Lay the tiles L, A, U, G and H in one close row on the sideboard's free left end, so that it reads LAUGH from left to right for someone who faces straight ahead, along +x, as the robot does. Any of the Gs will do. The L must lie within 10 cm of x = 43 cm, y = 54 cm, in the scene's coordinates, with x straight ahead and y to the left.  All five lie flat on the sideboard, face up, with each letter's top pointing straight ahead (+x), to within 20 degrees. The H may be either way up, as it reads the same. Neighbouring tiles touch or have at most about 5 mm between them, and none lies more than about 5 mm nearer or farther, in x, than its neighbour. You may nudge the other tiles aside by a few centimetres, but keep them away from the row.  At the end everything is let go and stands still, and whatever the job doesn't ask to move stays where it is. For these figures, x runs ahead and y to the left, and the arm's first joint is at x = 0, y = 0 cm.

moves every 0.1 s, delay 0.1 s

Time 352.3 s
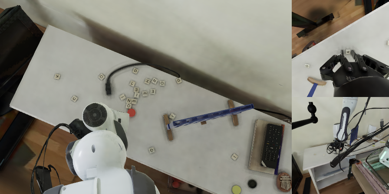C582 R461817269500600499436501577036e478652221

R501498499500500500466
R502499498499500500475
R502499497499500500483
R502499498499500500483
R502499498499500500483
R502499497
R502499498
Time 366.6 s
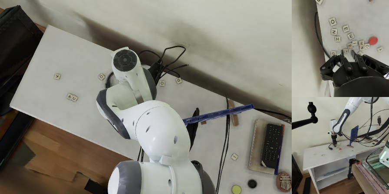C582 R483816307500600499462499408038e506670227

R500501505
R500500504
R501500502
hold
R502500499
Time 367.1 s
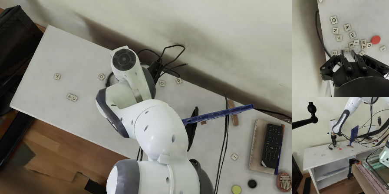C582 R483816309500600500462500408038e506671228

R502500498
hold
hold
hold
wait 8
R500499499500500501462
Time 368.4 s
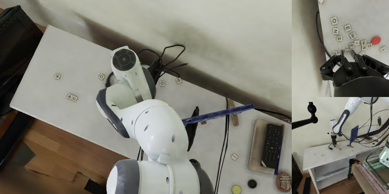C582 R483816309501600500462500408038e506671228

R500499499500500501462
R500499499500500501466
R499499499500500501475
R498499499500500501483
R498499500500500501483
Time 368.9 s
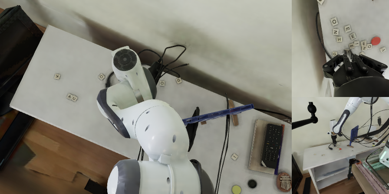C582 R484816309500600499462500408017e506671227

R498499500500500500483
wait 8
R500492500
R500484500
R491468499
R482454497
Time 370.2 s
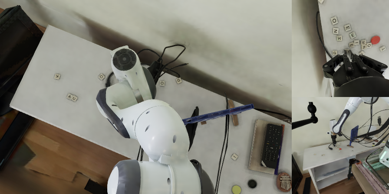C582 R483815309500600500462500408017e505670227

R456456492
R434462487499502500490
R416477483498503500490
R407489482498504500490
R405496484498504499490
